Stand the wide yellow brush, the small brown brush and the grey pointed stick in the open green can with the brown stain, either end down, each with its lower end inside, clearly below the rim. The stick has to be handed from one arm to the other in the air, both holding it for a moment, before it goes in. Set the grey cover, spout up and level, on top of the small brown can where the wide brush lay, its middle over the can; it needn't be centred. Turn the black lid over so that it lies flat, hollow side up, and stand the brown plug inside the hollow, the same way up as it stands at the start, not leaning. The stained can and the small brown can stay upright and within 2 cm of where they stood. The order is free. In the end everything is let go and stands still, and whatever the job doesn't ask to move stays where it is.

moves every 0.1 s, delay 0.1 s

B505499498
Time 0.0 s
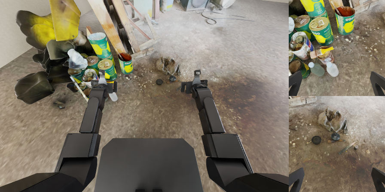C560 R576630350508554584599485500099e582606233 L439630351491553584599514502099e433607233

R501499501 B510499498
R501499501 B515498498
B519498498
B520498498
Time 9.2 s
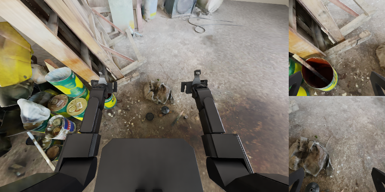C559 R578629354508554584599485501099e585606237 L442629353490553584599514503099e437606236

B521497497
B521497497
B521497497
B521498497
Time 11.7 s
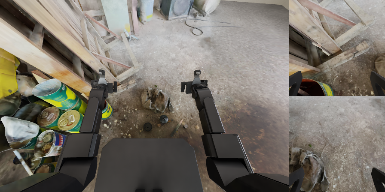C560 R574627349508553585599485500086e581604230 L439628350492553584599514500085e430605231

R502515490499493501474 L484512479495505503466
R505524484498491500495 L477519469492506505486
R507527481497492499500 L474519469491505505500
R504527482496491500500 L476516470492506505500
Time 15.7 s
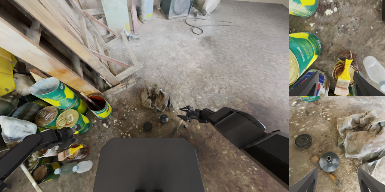C560 R568685321426555538544498590059e592588274 L390668272503598519561513422050e383569207

R496509502 L498509498
R492504503500494501500 L490502486497503502500
R492504503500494501500 L490502486497503502500
R494505506502497500500e503510499 L489504491498502502500
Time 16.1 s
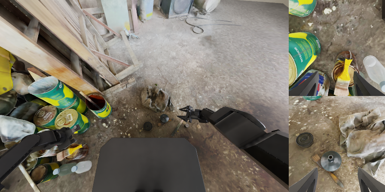C560 R569690317424556534541500591059e593593271 L390672265503599517558512420050e384573203

R495506506e504511497 L496508500
R490501516502509507500e503512498 L497509500
R494508499500496500500 L497507499
R493504499500491500500 L492501492495505503500
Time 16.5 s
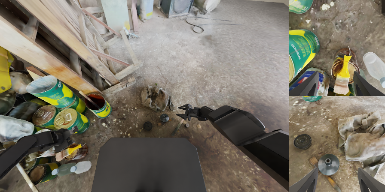C560 R566683321423553535541498591059e592587273 L390666268503598517558512419050e381565205

R497506497500493500500 L492501492495505503500
R500507501501497500500 L492504497498502503500
R502510501e508510496 L498509497
R497511499e512515489 L499511498
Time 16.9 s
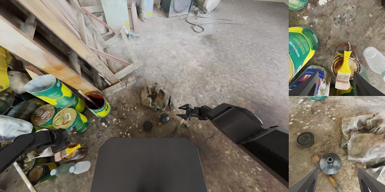C560 R566682320422555531536499593059e591585275 L388663267500599513554511417050e380563207

R498509501502498501500 L500512498
R506514496 L498513496
R502510496499495500500 L494507490496504502500
R502509496499495500500e494506510 L494506491496504502500
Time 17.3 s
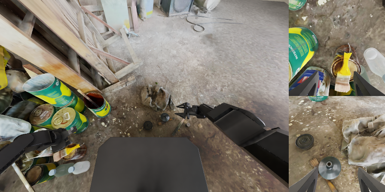C560 R563680320420553529534500594059e592585273 L388663266501599512553510416050e379562207

R505511499500497498500e495507508 L494507495498502501500
R506513501 L497511497
R496512502 L497513497
R492506502501497501500 L495507494497502502500
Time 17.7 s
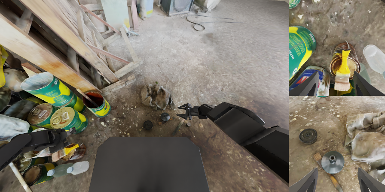C560 R564681320420555526530500595059e590585276 L386662266500599510552509415050e378561207

R492506502501497501500 L495507494497502502500
R494507503e502510500 L495507498
R499509501e496508505 L494507500
R496504502501496502500 L495506499497503502500
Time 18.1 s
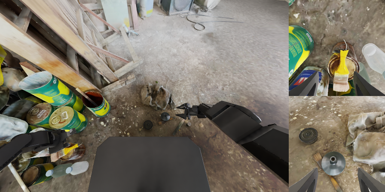C560 R562680321419554524528499596059e589585278 L386662264500600508551507414050e377561207

R502510497498497499500 L495506499497503502500
R498508502 L496507503
R497508502 L498506506
R495506501500496500500 L498505505499502502500
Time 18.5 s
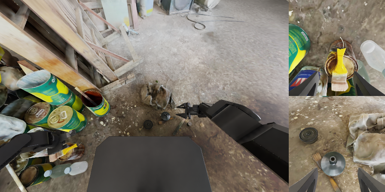C560 R562681320418553522526499596059e588586279 L385664262498600505548505413050e377562207

R495507501500496500500 L498505504
R496506503 L498505506
R495506502500497501500 L497505505499502501500
R495508500 L496506504
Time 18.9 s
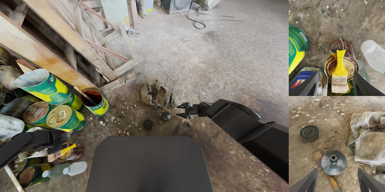C560 R563681319418554519523501597059e589585279 L386664262497600502546503411050e377562208

R495507502501497501500 L496505506499502501500
R495507502 L496506505
R495508503500497500500 L496507505500502502500
R495506503500496500500 L496506504499502502500
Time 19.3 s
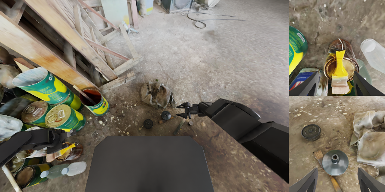C560 R567677320417553518521501598059e593582281 L391659264497600501545502411050e382558211

R495505504501497501500e495506505 L497505504
R494506503501497501500e495506505 L497506506500502501500
R494506501 L497504505499503502500
R498507500 L497504505
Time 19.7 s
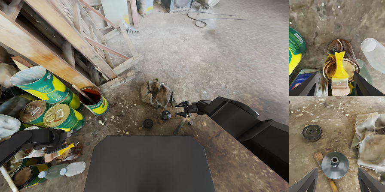C559 R557675321416553515518501598059e584581281 L383659265496600499542501409050e373558213

R499507500500498500500 L496504505499502501500
R500507499 L496504504
R500505501 L495503505
R501503501 L496502504
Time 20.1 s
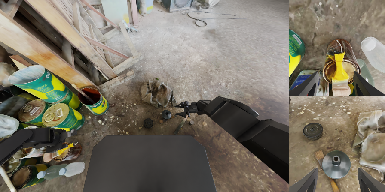C560 R566679321416553512514501599059e594584283 L393662261495600497542499409050e384562210

L496500504
L496498504
L496498504
L496498503
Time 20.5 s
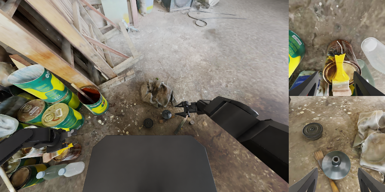C560 R565678321416553511514501599059e593584283 L393662261495600497542499409050e384562210

L496498503
L496498503
L496498504
L496498503
L496498503
L497499503
L497499503
L497499503
L497499503
L497499503
L497499502
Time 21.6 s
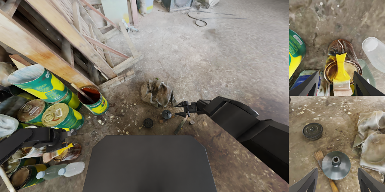C560 R565678321416553511514501599059e593584283 L393662262495600497542500409050e384562210

hold
hold
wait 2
R498503500 L500503499
R495506500 L500505498
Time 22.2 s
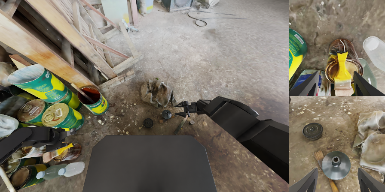C560 R565678322415552511514500599059e593585283 L392661262495600497542500409050e384561210

R490510500499499500500 L499508495500499501500
R486514498 L498511496
R481516498e492516500 L499512492499499500500
R487517498 L500515492
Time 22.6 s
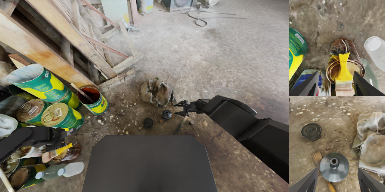C560 R554677318416553512514501599059e582582279 L381659262494600498541501409050e372559209

R483514499500499501500 L499514489499498500500
R483514498 L499514491
R484513498 L500514490
R482513499 L500514490
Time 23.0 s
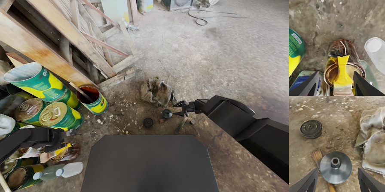C559 R555677321416553511514501599059e584583282 L384660264493600498542501409050e375559212

R486515499 L500515490
R485511499500499502500 L500512490
R486510499 L500511491
R488512499 L499512492
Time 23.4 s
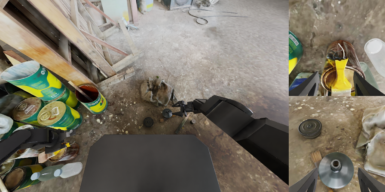C559 R553677321416554510512501599059e583583283 L384660261494600498543501410050e376559210

R484510499 L499511491499498500500
R491513499 L499514491
R494512498 L500512492
R493511498 L501511492
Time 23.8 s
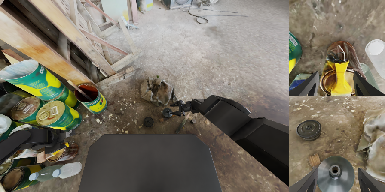C560 R550680323415552510512500599059e581585284 L383662265494600498543501410050e374561213

R492511498 L501511492
R491512499 L501512492
R491512499 L501513492
R491513499 L501513492
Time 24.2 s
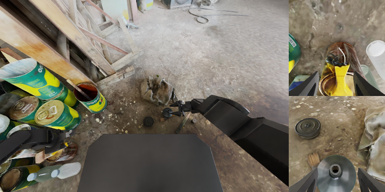C560 R551677321416553510512500599059e582583282 L385660262494600498543501410050e376558211

R491514498 L501512493
R491513498 L501511493
R491511499 L500509493
R492510499 L500508493
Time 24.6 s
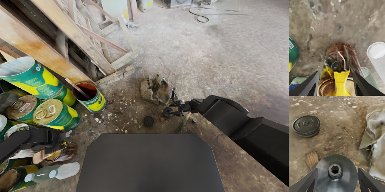C560 R546675323416553510511500599059e578581285 L381658263494600498544501410050e373556211

R492508499 L500506493
R493506499 L501504494
R493504499 L501503494
R493503499 L501502494
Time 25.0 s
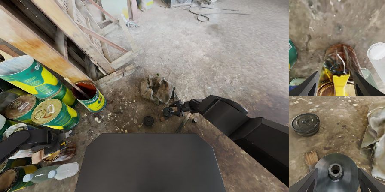C560 R549681320416553509511500599059e581587283 L385663260494600498544501410050e377562209

R493502499 L501502494
R493502499 L501502494
R493502499 L501501494
R493502499 L501502494
R493502499 L501501496
R495502500 L501501497
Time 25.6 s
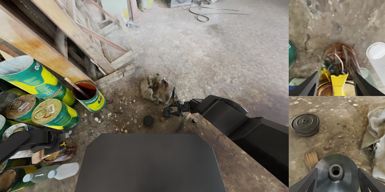C560 R548681320415552510511500599059e581587283 L385663259494600497544500410050e377562208

R498502500 L501501497
L501501497
L501501497
L501501497
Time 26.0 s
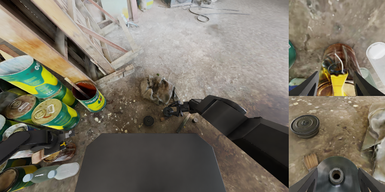C560 R548681320415552510512500599059e580587283 L385663259494600497544500410050e377562208

L501501498
hold
hold
hold
R499501499500500500460 L500501500500500500460
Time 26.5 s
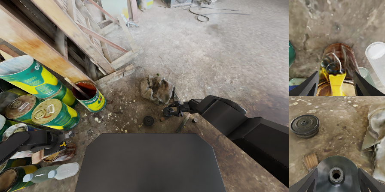C560 R548682320415552510512500599059e580587283 L385663259494600497544500410050e377562208

R500501500500500500460 L500501499500500500460
R500501499500500500460 L500501499500500500464
R500501500500500500475 L500501499500500500475
R500501500500500500478 L500501500500500500475
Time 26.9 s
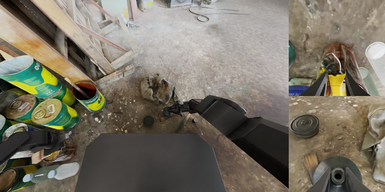C560 R548682320415553510512500599023e580587283 L385663259494600497544500410025e377562208

R500501499500500500478 L500501500500500500476
R500501499500500500478
R500500499 L500496500
R500498499 L500491500
R500494499 L500476500
R500493499 L497466501
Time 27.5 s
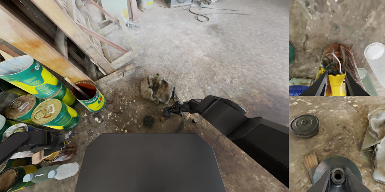C560 R548681320416553510512500599023e580586283 L386661258495600497546499411025e376560207

R499492499 L496471503
R500494499 L498485503
R500490500 L501481501
R500487500 L501469500
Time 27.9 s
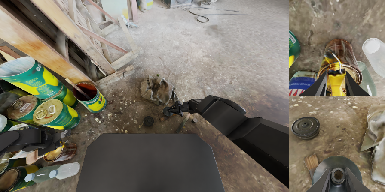C560 R544675323416553510512500599023e579581283 L382649261494600497545500411025e371548209

R500487499e547510464 L498468502
R501475502504500503490e550510461 L498467512505501499490
R505474504503502502490e543505468 L503467519508497495490
R503474501503497501490 L505468523510497493490
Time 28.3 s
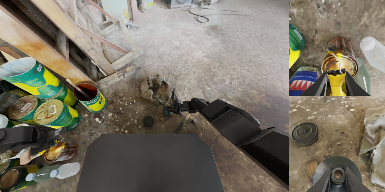C560 R543671323416553511515503599022e588584274 L383637264499600501548502412025e369541207

R498476503503499501490 L504471530512496493490
R498481501 L504480523509496495490
R498483499 L503481522509496495490
R497483499 L506478525511495492490
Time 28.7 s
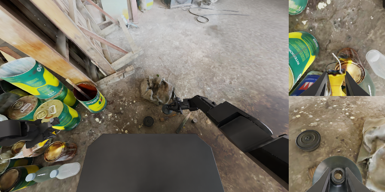C560 R540665323416553511514501599022e594585269 L384629273506599514553509415025e368537206

R497483501 L504480522510496494490
R494481501 L506482522510495493490
R492481500 L508481524511494491490
R493483500 L507483521510494493490
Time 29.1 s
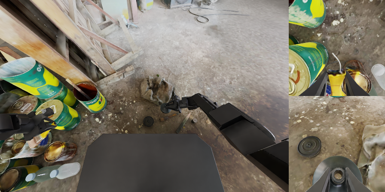C560 R536659324416553511514501599022e595587265 L386620283516594530560516421025e368537204

R490482501502501501490 L507482522510494493490
R485481500 L510478528513494491490
R485482499 L507480527512495492490
R480481500 L507479527512495492490
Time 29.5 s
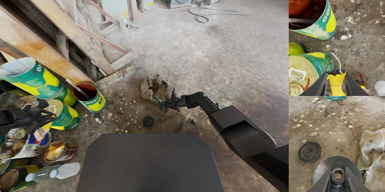C560 R533654325417554513516500599022e595589261 L389613292522587544567519428025e370540202

R476479500 L507477529513493491490
R478481499 L506479526511494492490
R478481499501500502490 L508480528512495492490
R478480499 L509479532513494491490
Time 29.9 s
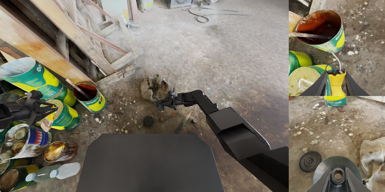C560 R526649325418555513516501599022e592591259 L390606301526578557574522436025e371545202

R479480500501500503490e495506495 L508483526511495492490
R478480500502500503490e495506497 L508489527511495492490
R481483499 L509492533512493490490
R479483497 L509494529510495491490
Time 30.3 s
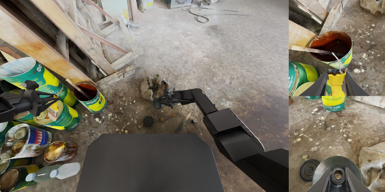C560 R520644326418555514517500598022e589593257 L393600311529566569579523444025e373550203

R477481498501499503490 L507497529509495492490
R480480499 L507498534511493491490
R482482499 L507498531510494491490
R479481498501500503490 L508499530510495491490
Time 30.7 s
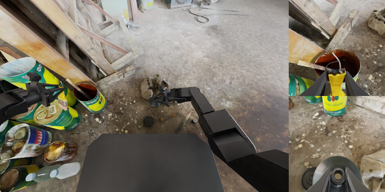C560 R511637327417554514517500599022e583596257 L397597323531551581586521454025e378562209

R479481498 L507497535512494491490
R481482499e494504499 L508497532510494491490
R481481499502499502490e496503501 L509498531509495491490
R486486497 L508497533510495492490
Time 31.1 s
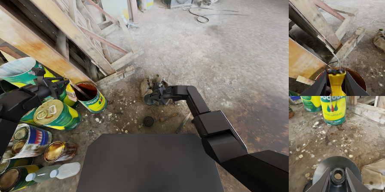C560 R505632327417553515519501598022e579598256 L398596333529537588591518462025e382571215

R484485498 L509497532510495492490
R483485498 L509499526508496493490
R489488499 L507500522506496494490
R492490499 L506498521505497494490
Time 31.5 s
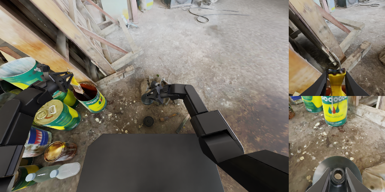C560 R501629327417554515518501598022e576598256 L400595343526524594594515470025e388578221

R493491499501500501490 L507498518505498495490
R492491498 L506498515504498496490
R493491499 L506499513503499497490
R495492499 L507498513504499497490
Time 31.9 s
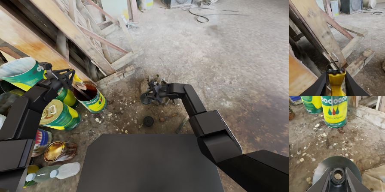C560 R499628327417554515518500598022e575599257 L401594348524518595596512474025e391581225

R496492499 L506498513503499497490
R495492499 L507499513503499496490
R495492499 L506498512503499497490
R496493499 L505498509
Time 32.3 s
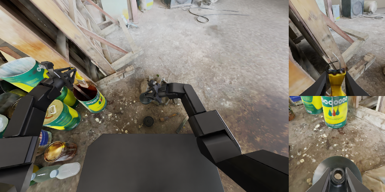C560 R498627327417554515518500598022e574599257 L401594351523513597597510476025e393583227

R497493499 L506498506
R497494499 L505498505
R498494499 L506499505
R498494499 L506498505
R497494499 L505499505
R498494499 L506499505
R498494499 L506499505
R498495499 L506499505
R498495499 L506499505
R498495499 L506498505
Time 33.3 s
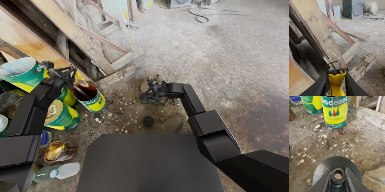C560 R498627327417554515518500598022e574599257 L402594351522513597597510476025e393583228

R498495499 L504498504
R498495499 L501498502
R498495499 L500498502
R499497499 L500499502
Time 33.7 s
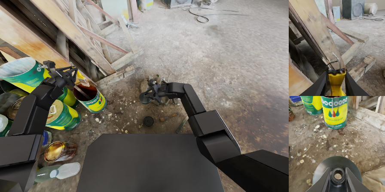C560 R498626327417554515518500598022e574599257 L403594352523512597597509476025e394584229

L500498502
L501498502
L501498502
L501498502
L501498502
L501498502
L501498502
L501498502
hold
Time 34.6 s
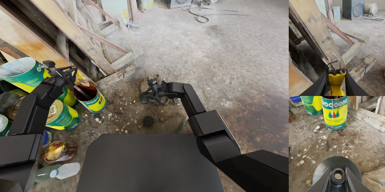C560 R498626327417553515518500598022e574599257 L403594352523512597597509476025e394584229

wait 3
L500504500
L500508500
L500519499
L500527499
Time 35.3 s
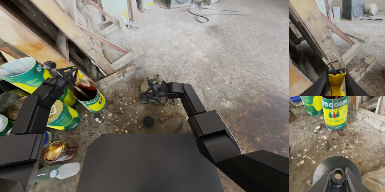C560 R498626327417553515518500598022e574599256 L403596353523511597597510476025e395584230

L499536499498500500490
L499538499
L498538500497499500490
L498537500497499500490
